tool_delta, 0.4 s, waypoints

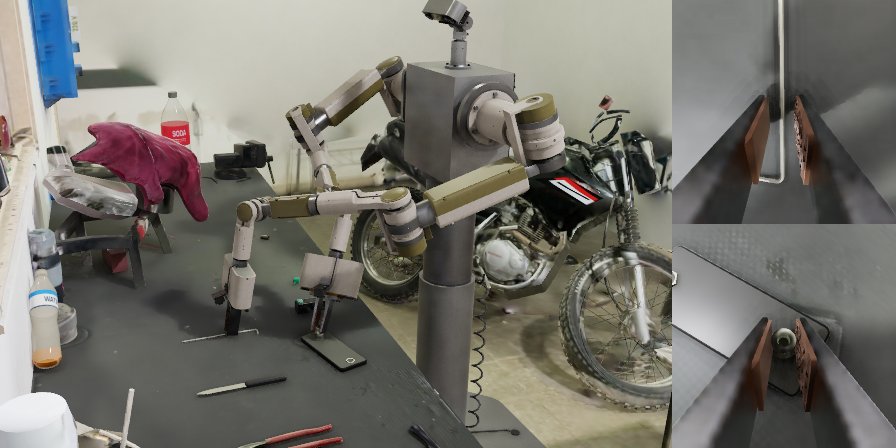R -40 831 1564, -23 85 -48, -90 0 43, 15. L -256 857 1603, -16 99 -6, -35 0 94, 18. Camera 874, 0 34 94, 100 0 0

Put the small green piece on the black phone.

R500500500500500500514 L500500500500500500498
